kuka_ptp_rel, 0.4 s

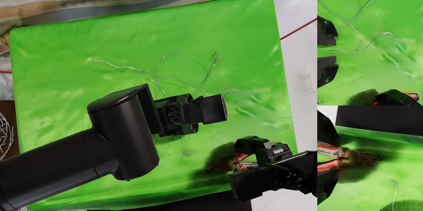R joints -73 -69 116 -135 -20 45 26, 231 -203 18, -3 25 -97, 99 13 1, 45. L joints -60 18 -87 -94 39 59 -19, 367 -93 20, 2 -41 -91, -100 -5 0, 21. Camera 354 -13 773, 6 0 -100, -14 -99 -1

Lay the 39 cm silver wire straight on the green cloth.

R: GRIP(0.0)
L: PTP_REL {A1 -0.16, A2 -0.53, A3 0.14, A4 0.47, A5 -0.04, A6 0.13, A7 -0.20}
L: GRIP(19.8)
